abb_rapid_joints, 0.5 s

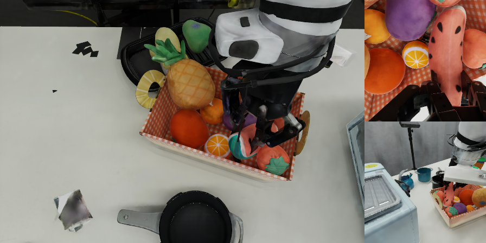R joints 13 30 7 -115 -40 154 103, 611 210 118, 28 -12 -95, 73 68 12, 34. Camera 797 104 555, -45 0 -89, 1 100 0
MoveAbsJ [12.8,30.3,7.3,-115.1,-40.2,153.8,102.7], vmax, fine, tool0;
g_MoveTo 33.6;

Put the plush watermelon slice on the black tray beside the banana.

MoveAbsJ [6.0,6.6,10.6,-130.4,-14.6,144.9,108.4], vmax, fine, tool0;
g_MoveTo 0.0;
